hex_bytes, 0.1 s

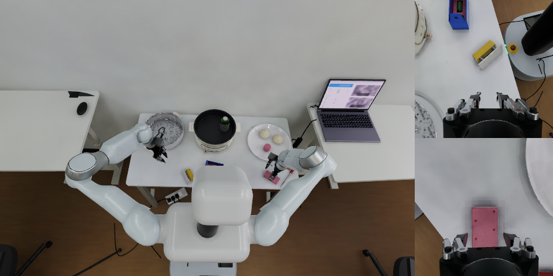R 460 1434 540, 0 100 1, 60 0 80, 68. L -241 1262 580, 25 96 -7, -25 0 -97, 29. Camera 1465, 1 86 50, 100 -1 0

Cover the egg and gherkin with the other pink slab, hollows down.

7F58008168107F3807709800800800800800800A51
